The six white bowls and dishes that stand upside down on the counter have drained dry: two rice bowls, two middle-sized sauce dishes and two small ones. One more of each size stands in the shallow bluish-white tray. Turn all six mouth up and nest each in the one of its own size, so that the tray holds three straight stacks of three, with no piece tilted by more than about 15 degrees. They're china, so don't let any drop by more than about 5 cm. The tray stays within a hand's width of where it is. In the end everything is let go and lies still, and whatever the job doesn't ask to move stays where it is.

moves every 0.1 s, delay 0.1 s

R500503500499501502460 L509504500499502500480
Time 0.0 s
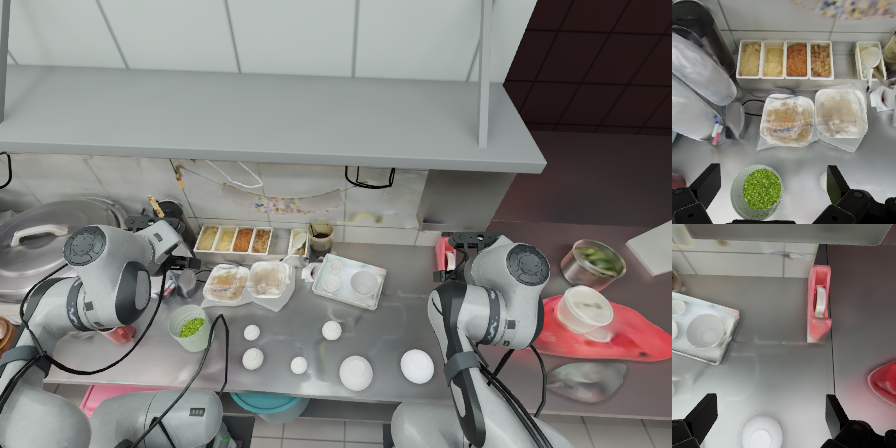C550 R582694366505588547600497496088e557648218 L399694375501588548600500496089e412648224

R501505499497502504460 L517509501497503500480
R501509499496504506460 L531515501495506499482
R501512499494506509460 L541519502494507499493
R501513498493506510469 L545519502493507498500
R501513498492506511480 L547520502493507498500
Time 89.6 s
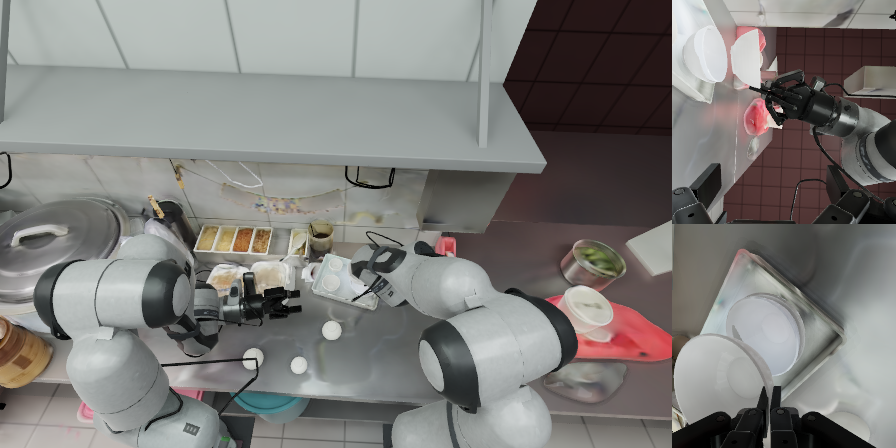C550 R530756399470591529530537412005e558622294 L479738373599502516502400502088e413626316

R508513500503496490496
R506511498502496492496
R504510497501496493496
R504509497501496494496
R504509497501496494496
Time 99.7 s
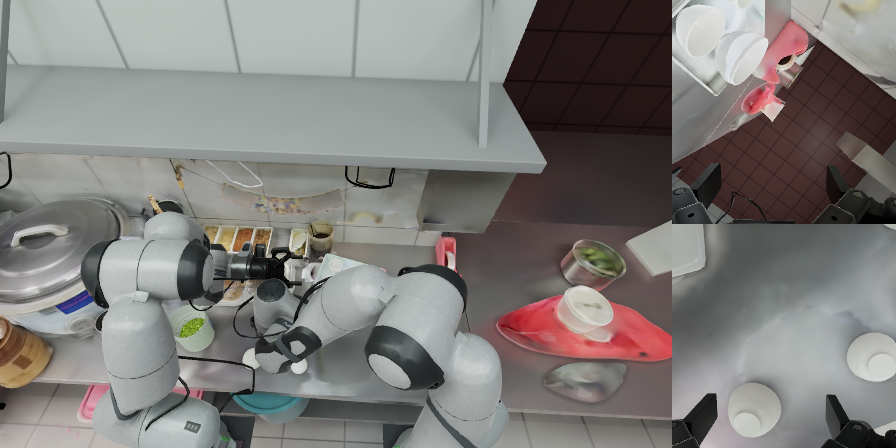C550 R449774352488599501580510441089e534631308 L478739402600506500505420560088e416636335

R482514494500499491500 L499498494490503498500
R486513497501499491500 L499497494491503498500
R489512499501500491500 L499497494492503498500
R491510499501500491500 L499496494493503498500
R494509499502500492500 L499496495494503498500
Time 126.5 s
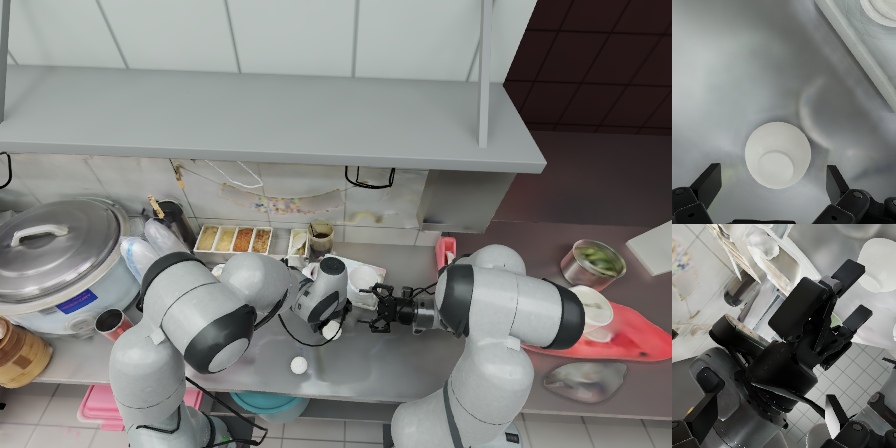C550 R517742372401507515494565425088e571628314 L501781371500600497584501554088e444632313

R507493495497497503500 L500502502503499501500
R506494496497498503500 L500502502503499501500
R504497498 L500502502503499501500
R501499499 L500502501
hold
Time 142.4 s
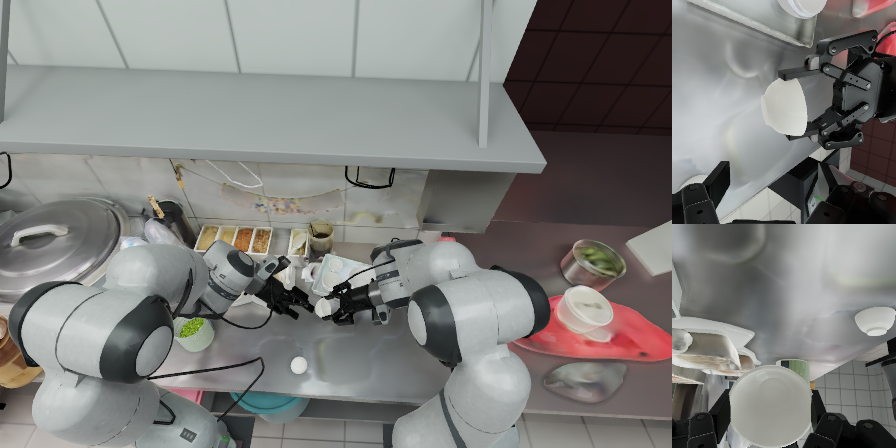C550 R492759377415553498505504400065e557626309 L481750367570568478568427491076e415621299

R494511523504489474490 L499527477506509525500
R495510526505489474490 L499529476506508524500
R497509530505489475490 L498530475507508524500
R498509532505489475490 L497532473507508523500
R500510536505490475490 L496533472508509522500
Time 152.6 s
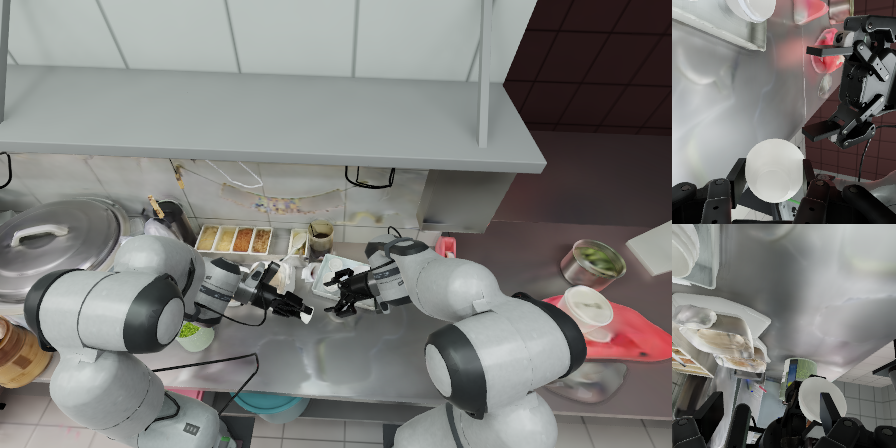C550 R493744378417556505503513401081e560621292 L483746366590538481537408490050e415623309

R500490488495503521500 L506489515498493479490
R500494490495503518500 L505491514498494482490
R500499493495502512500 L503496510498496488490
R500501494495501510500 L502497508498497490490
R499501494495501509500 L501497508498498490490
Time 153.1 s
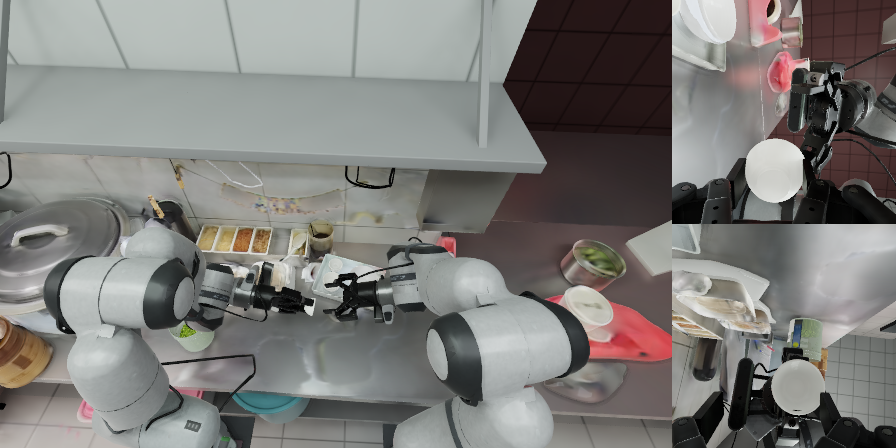C550 R492739375407536508496511401081e561622295 L486742370598516488516401494050e415627318

R499500494495501510500 L502495508499497489490
R500500494495501511500 L502495508499497489490
R501501494495501511500 L502496508498497489490
R502502495495501508500 L501499506498498492490
R502504495495501505500 L499501504498499495490
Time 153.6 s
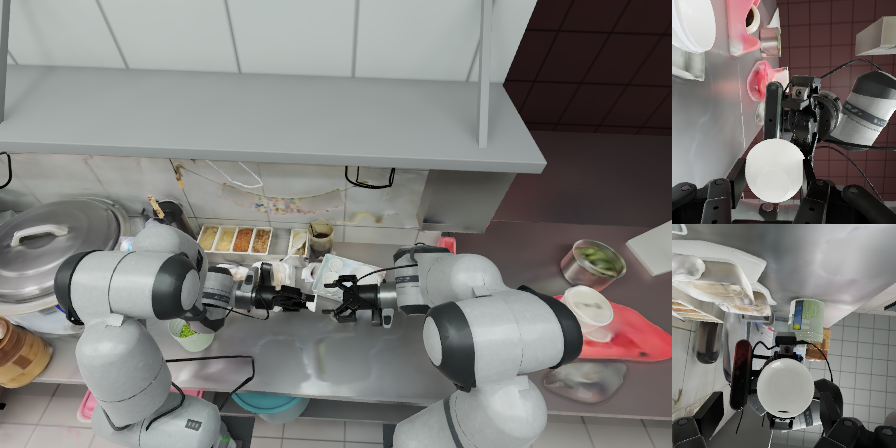C550 R491737374403525508494509401081e561623299 L487739372600504492504400495050e415629323

R501504496496500503500 L499503503499500497490
R501503496496500502500 L499502502
R501503496496500502500 L499502501
R501503496496500501500 L499502501
R501504496497500501500 L499502501
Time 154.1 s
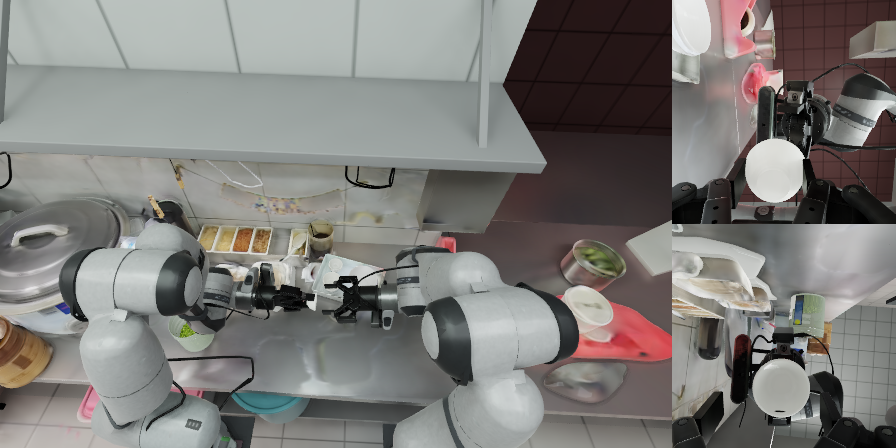C550 R491737374403522509493508401081e561623301 L487739373600502493501400496050e415630325

R501503497 L499502500
R500502498
hold
hold
hold
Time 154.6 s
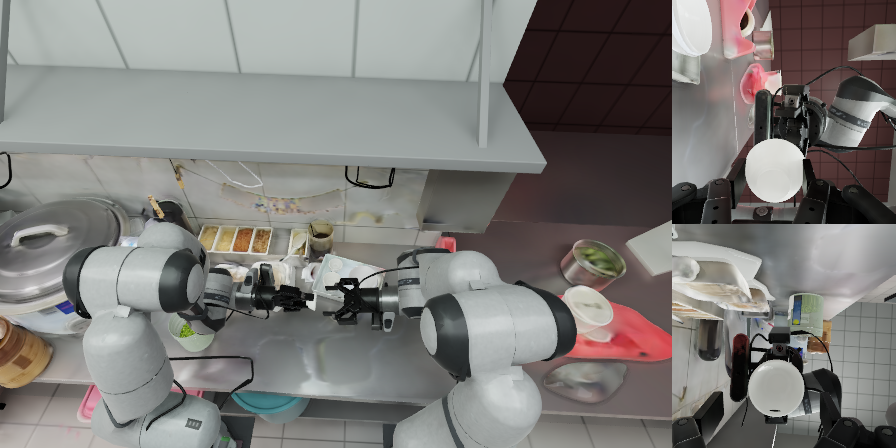C550 R492739373403521509492506400081e561623302 L487739373600501493500400497050e415631326

hold
hold
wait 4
R492502500
R483504500
R480505500
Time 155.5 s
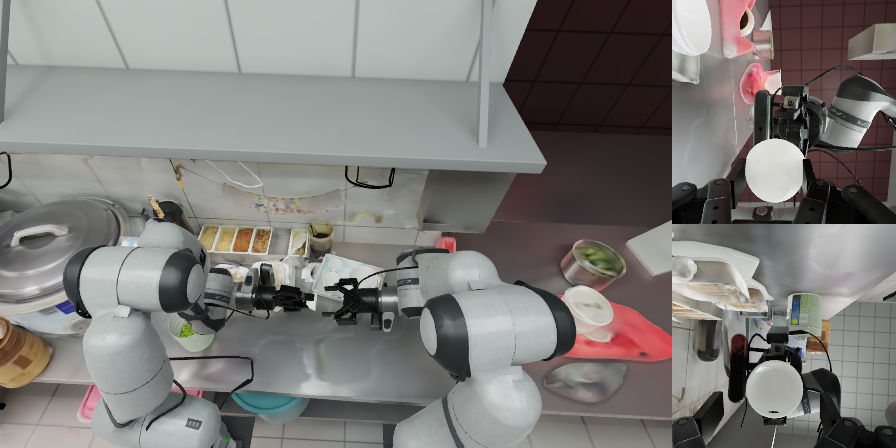C550 R491739373403521508493505400081e560623302 L487739373600500493500400497050e415631326

R479507502
R484509504
R489510506
R494510507500501497500
R497510507501501497500
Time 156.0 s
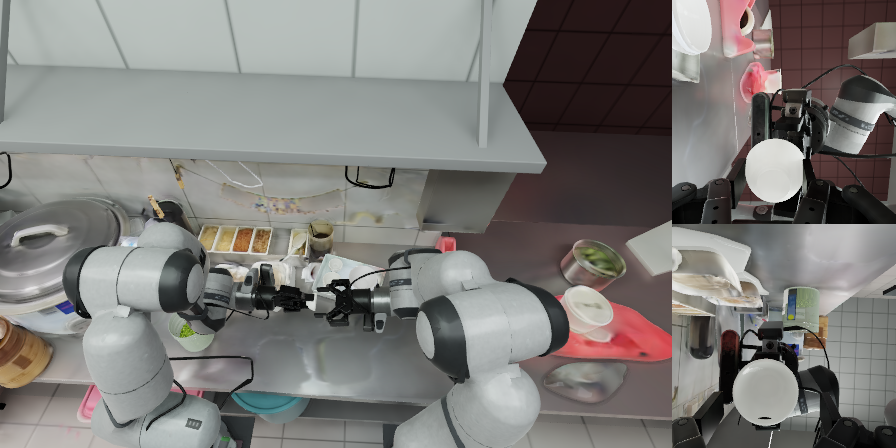C550 R485738372402519507494504400081e559624303 L487739373600501493500400497050e415631326

R498509506501502497500
R498509506501502497500
R498509505
R497507504
R498505503501500499460
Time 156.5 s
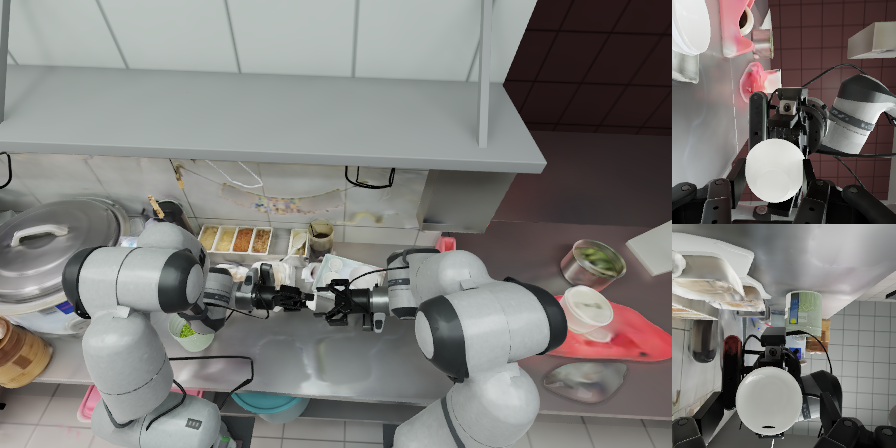C550 R485739373403521508493505400081e559624303 L487739373600501492500400496050e415631326

R499503502501500500460
R501502502501500500460
R501501501501500500460
R501499500500500500460
R502499500500500500460
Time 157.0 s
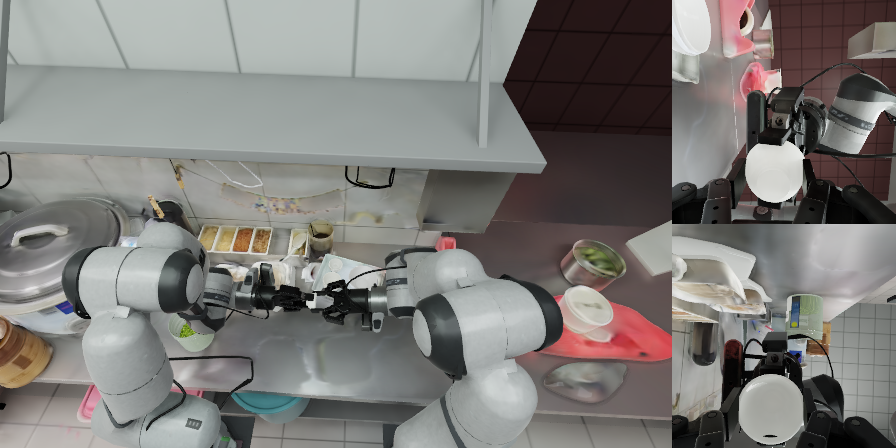C550 R484741373403522508493505400053e558624304 L487739373600501493500400496050e415631326

R502499500500500500460
R502499500500500500460
hold
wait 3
L500500500499499500526
L500500500499499500526
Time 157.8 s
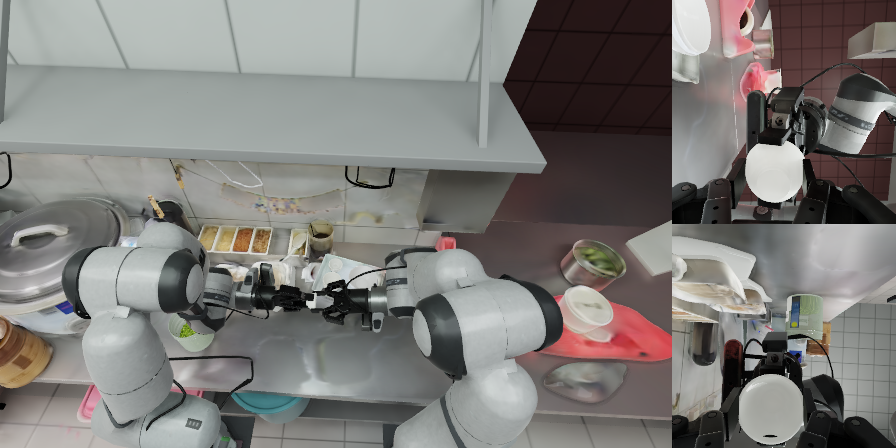C550 R484741373403522508493505400053e558624304 L487739373600501493500400496050e415631326

L500500500499499500526
L500500501500499500519
R498499497 L500499503500499500509
R497499496 L500499504
R497499496 L500500504
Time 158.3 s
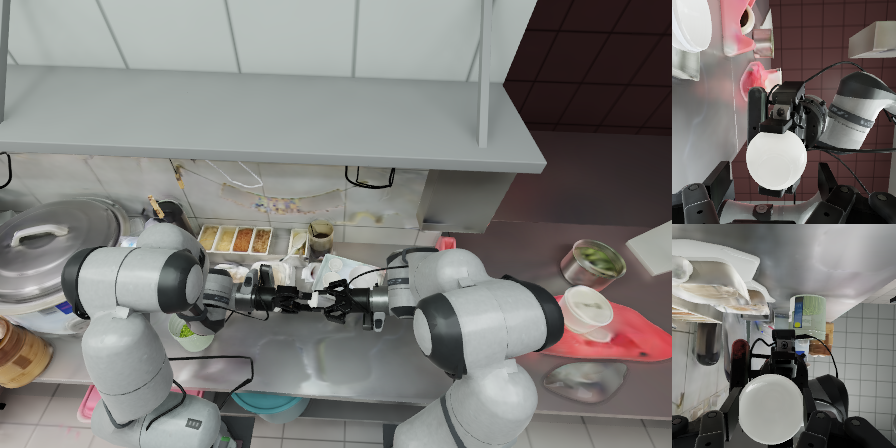C550 R485741374403522509492505400053e558624304 L487739372600501493501400497076e415631326

R497499496 L500500503
R498499497 L500500503
R498499498 L501500503
R499499498 L501500503
L501500502
R503498499 L495500502
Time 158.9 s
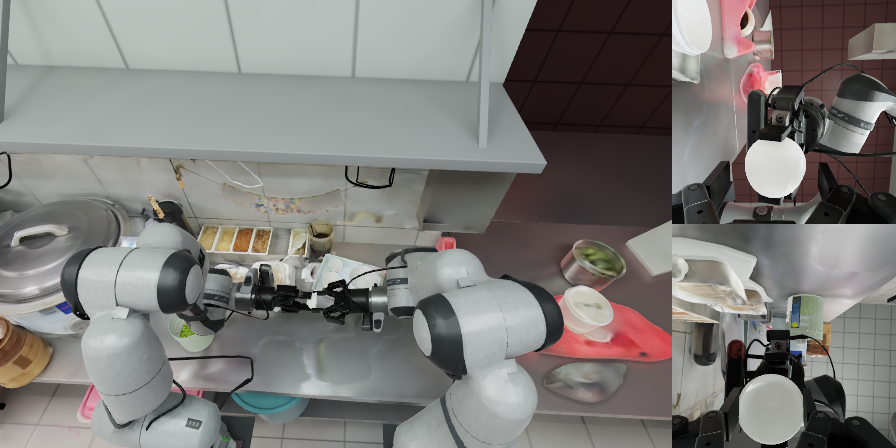C550 R485741373403522508493505400053e558624304 L487739373600501493500400497076e415630326

R507497500 L489500501
R513496500 L479500502
R519495500 L471500501
R515495502501500498490 L475500498
R509495504501500496490 L482498496
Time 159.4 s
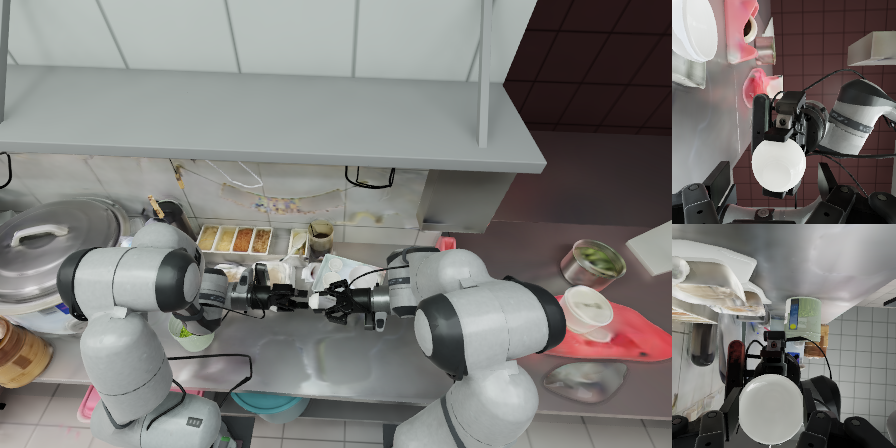C550 R487741373403523507494506400053e559624303 L482740375600502496501400497076e413630326

R500495507504499491490 L491497495500504499500
R495497512505497485490 L496497493500504499500
R490498516507496480490 L497497493500504499500
R487498519508495478490 L497496494500504499500
R488499522509495477490 L497497496500503499500
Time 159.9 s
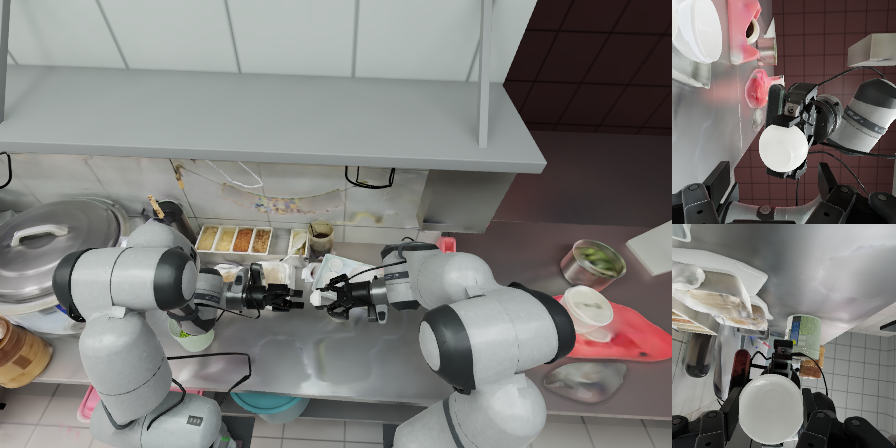C550 R487740376407537505500514401053e559623298 L480740374600502495502400497076e412630326

R490502523510495477490 L498498498
R494506526510495477490
R496509527510495478490
R500513530511495478490 L502501499
R502516532511495479490
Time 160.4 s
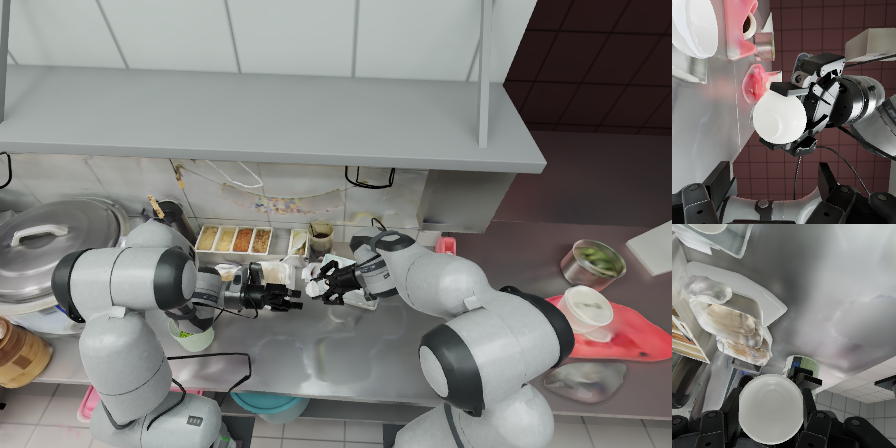C550 R484741384422562506515527405053e557622294 L479739374600501493501400497076e412630326

R504520534511494479490
R506525535511494479490
R508529538511493479490
R509531539511493479490
R511533541511492480490
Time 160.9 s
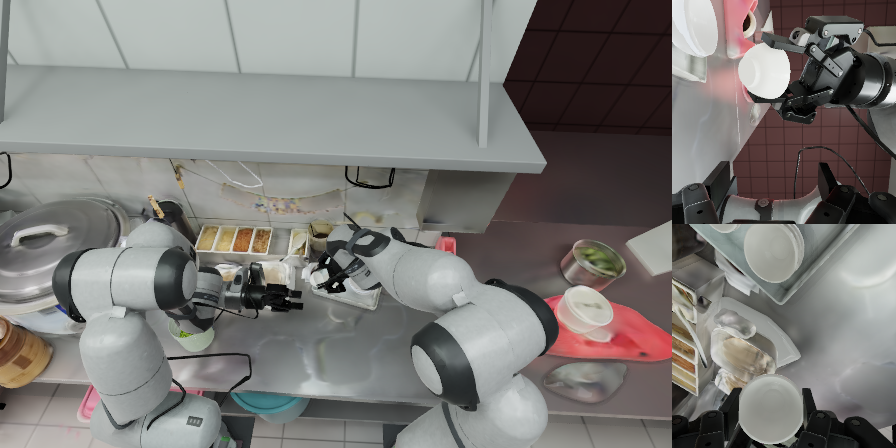C550 R488744396441580512533537413053e554623298 L479739373600501493501400497076e412630326

R512534541511492480490
R514535542510491480490
R515537542510490480490
R517537542509490480490
R518538542508489480490
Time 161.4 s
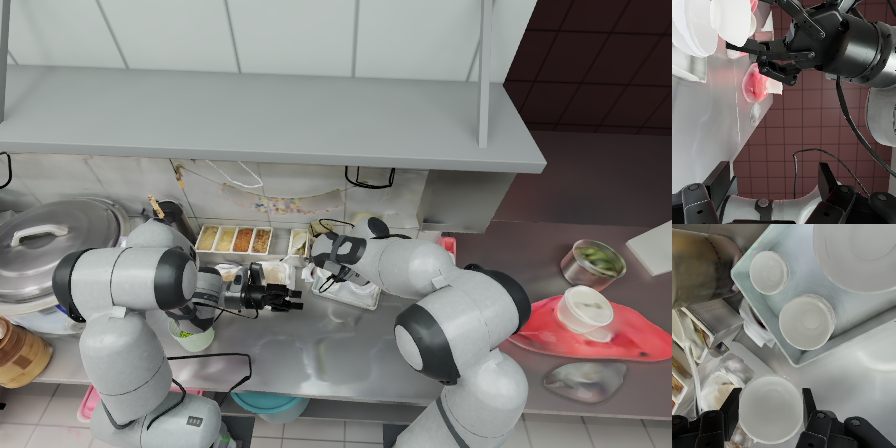C550 R494752410462590520554539425053e549626307 L479739373600501493501400497076e412630326

R518537541507488480490
R517536539506488480490
R512530529503492485490
R509528526502492486490
R508526524501492486490
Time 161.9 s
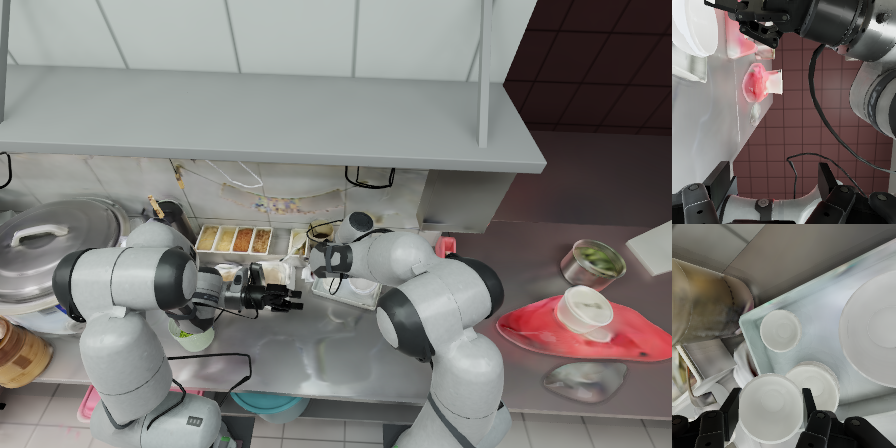C550 R500760422480595525573531439053e544631316 L479739373600501493501400497076e412630326

R508523521500492486490
R508523519498492486490
R508522515496492486490
R508521513495493486490
R507519510495494488490
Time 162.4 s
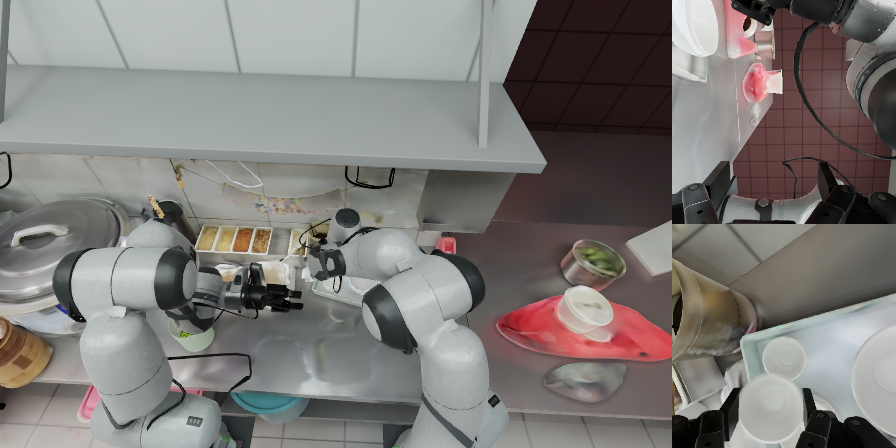C550 R501764429492596526584521449053e539636320 L479739373600501493501400497076e412631326

R507518509495495487490
R507518508495494486490
R507518509495494485490
R506517508495495487490
R506516506495497490490
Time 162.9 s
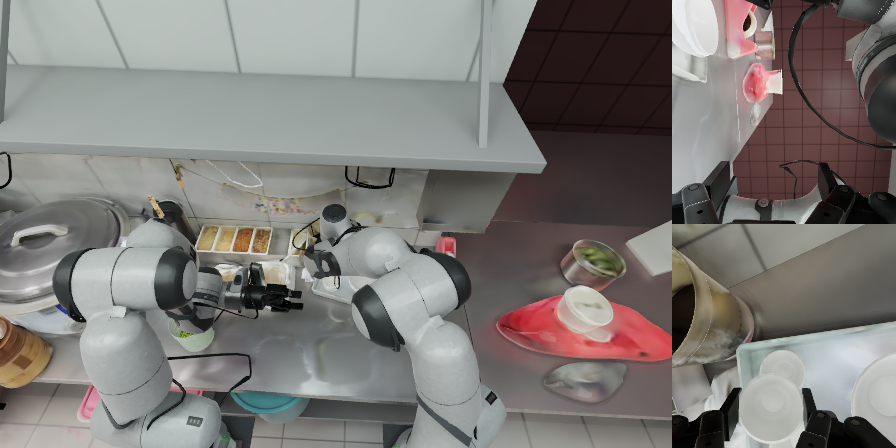C550 R502765432503597524590508457053e535639323 L479739373600501493501400497076e412631326

R507515503496499493490
R508514501496500495490
R509513499496501496490
R509512498496501496490
R507510499497501497490
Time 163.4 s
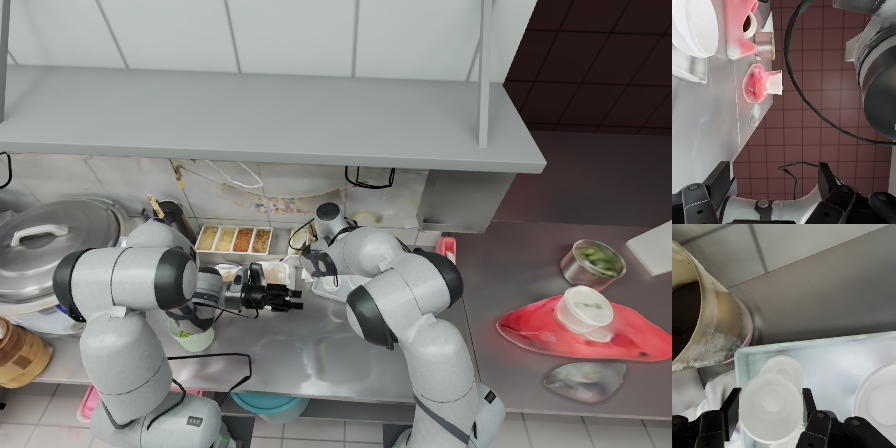C550 R502767433507597523591503459053e533641324 L479739374600501493501400497076e412631326

R503507500
R501504500
hold
hold
R500498499
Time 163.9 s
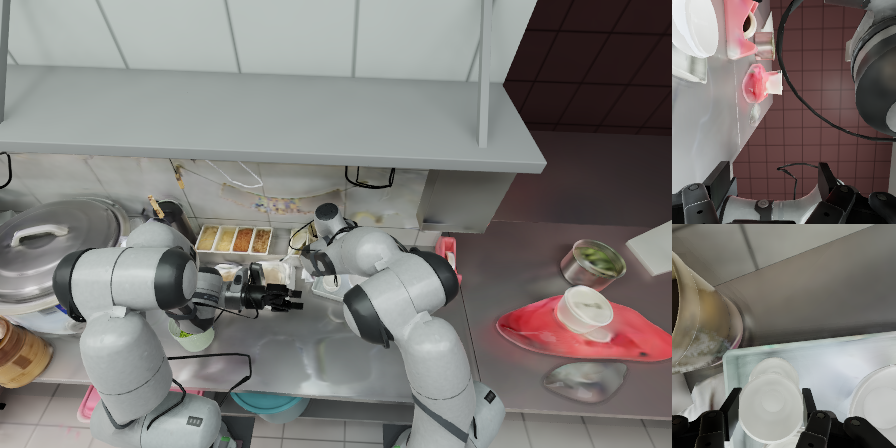C550 R503770433510597520591500459053e531643325 L479739374600501493501400497076e412631326

hold
hold
hold
hold
hold
R500499498
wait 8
R500500498
hold
hold
hold
hold
hold
hold
R501511504
R503522509
R503527510
R502529512500500501490
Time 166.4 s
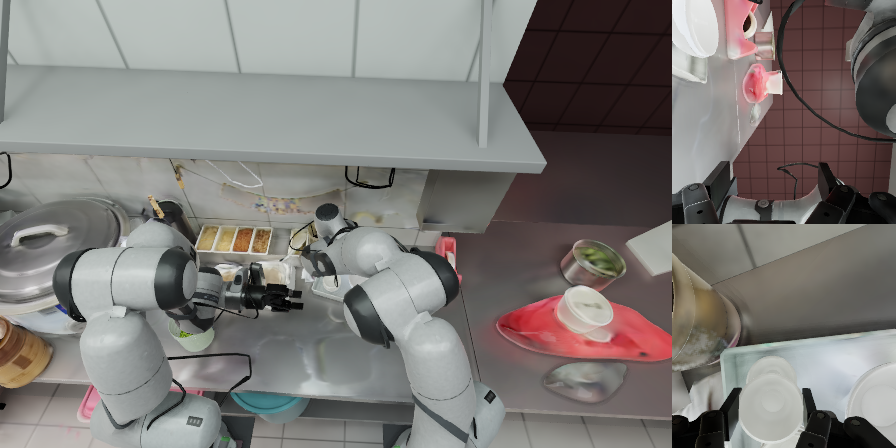C550 R504771432510598520591499458053e531643325 L479739374600501493501400497076e412631326

R499525513
R496520514
R495515515
R494513515
R494513515
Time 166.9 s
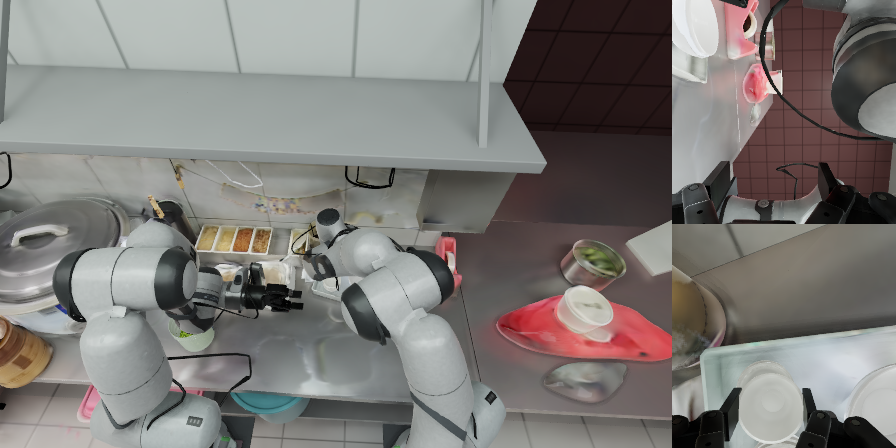C550 R506776432511598518591498458053e530645328 L479739374600501493501400497076e412631326

R494513516
R495512516
R495510516
R495509515
R495509514
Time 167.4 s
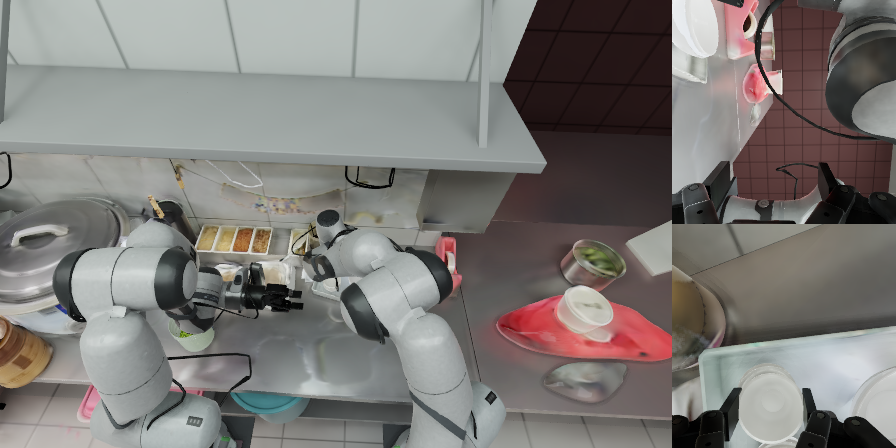C550 R506778432511598518591498458053e530646328 L479739374600501493501400497076e412631326

R495509514
R496508513
R498507509
R499505505
R499504501499499500514
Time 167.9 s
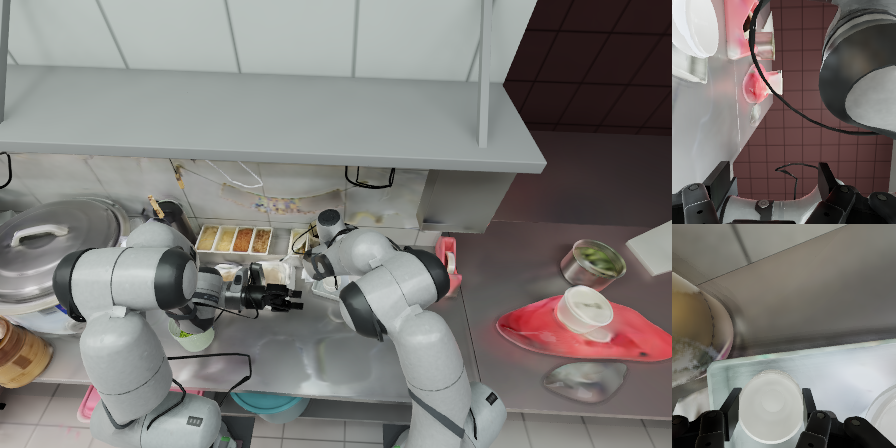C550 R505779435509598520591500458053e530648330 L479739374600501493501400497076e412631326

R500503500499499500514
R500503499499499500514
R500502499500500500507
R499498500
R499495501
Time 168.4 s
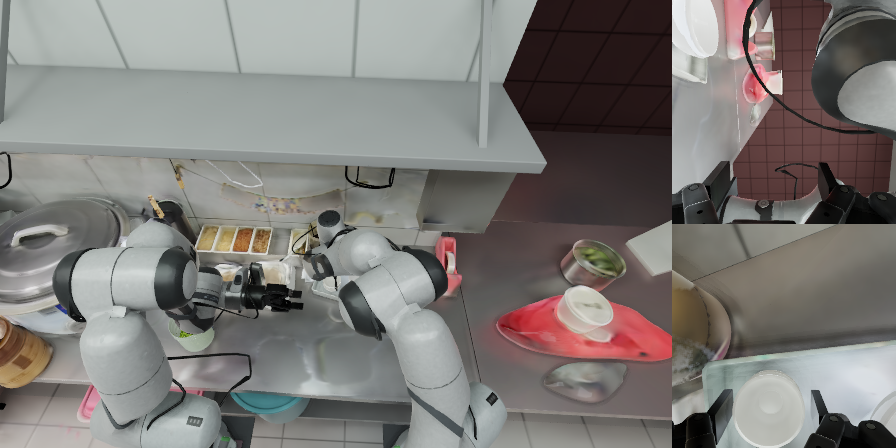C550 R505781435509598519591500459067e529649331 L479739374600501493501400497076e412631326

R499494501
R500495500
R501496498
R501497498
R501497497
R501492496
R500486495
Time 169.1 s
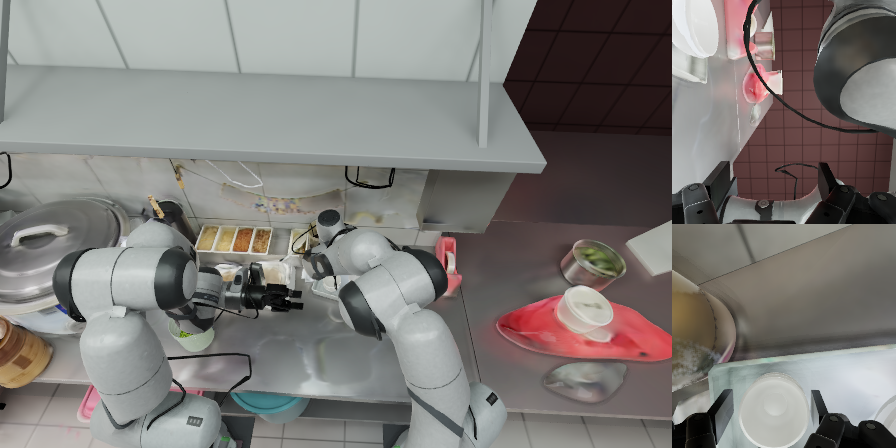C550 R504780436508598520591501459067e530649331 L479739374600501493501400497076e412631326

R500475492
R500466488
R498466482498500498500
R497470478497499497500
R493468474496498496500
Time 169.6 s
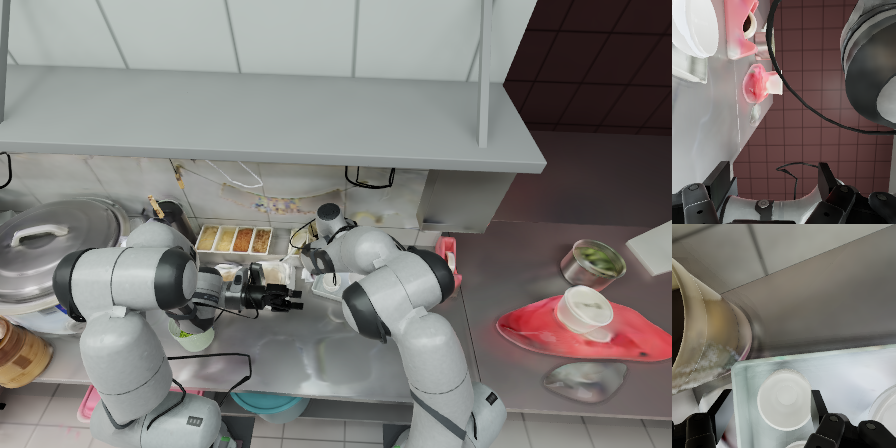C550 R502771437506597522591503459067e531645328 L479739374600501493501400497076e412631326

R490465472496498494500
R491456476497499494500
R492447482498501495500
R493442486500502497500
R493439490501503498500
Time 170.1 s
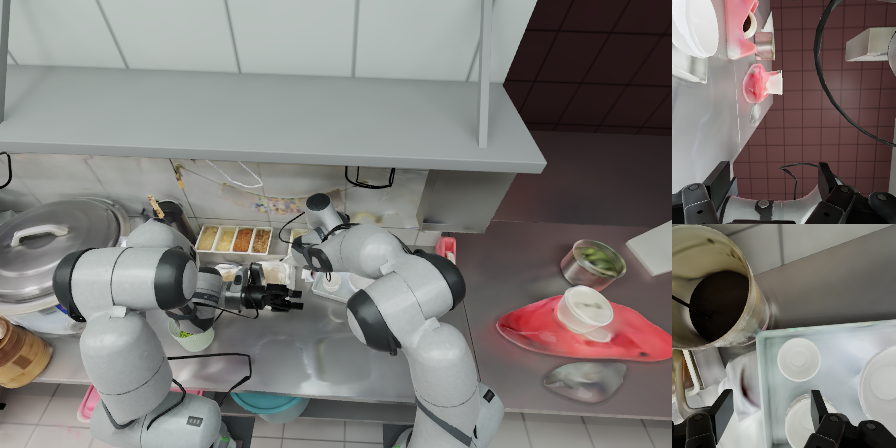C550 R495757431507598519592501461067e533638321 L479739374600501493501400497076e412631326

R498457492501503498500
R502476494500503497500
R507492496499502496500
R508502497499502495500
R508504498499502495500
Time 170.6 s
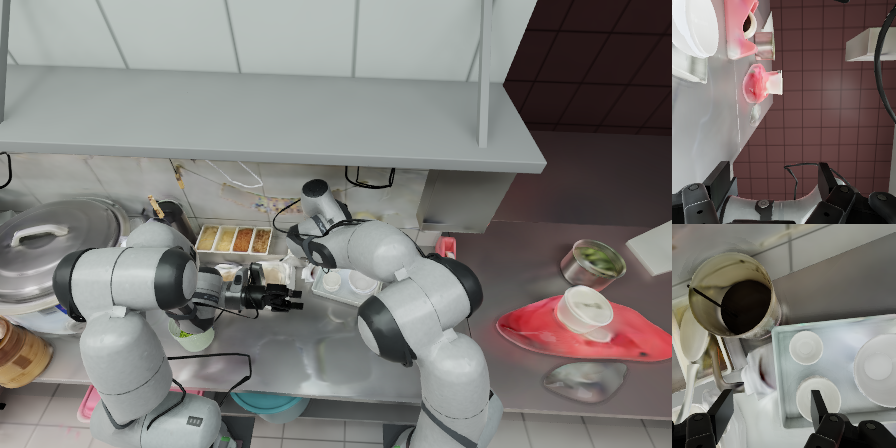C550 R491743429504598521591504460067e537633315 L479739374600501493501400497076e412631326

R508503498499501495500
R506503499500501496500
R503502500
hold
hold
